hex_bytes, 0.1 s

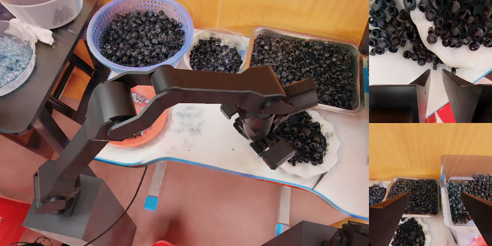R 397 414 400, 18 61 77, 98 -2 -21, 86. L 167 680 323, 12 99 9, 57 1 -82, 18. Camera 712, 0 88 48, 100 0 0

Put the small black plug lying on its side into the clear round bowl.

80080080080080080000080380283A800800800C64
